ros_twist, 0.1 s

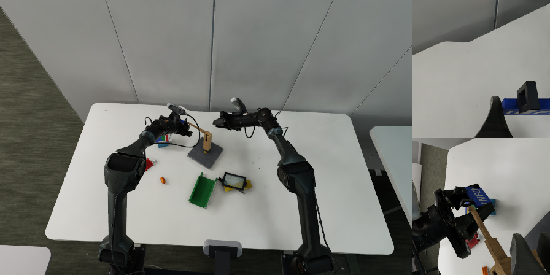R 539 4 167, 21 82 -53, 12 -56 -82, 16. L 561 162 115, 63 -35 -70, -50 -87 -1, 55. Camera -80 48 1042, 53 0 -85, 4 -100 3

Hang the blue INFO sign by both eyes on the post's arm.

right_twist: {linear: {x: 0.000, y: 0.000, z: 0.000}, angular: {x: 0.00, y: 0.00, z: 0.00}}
right_gripper: {position: 0.015}
left_twist: {linear: {x: -0.010, y: -0.017, z: 0.010}, angular: {x: 0.01, y: -0.01, z: 0.05}}
left_gripper: {position: 0.015}
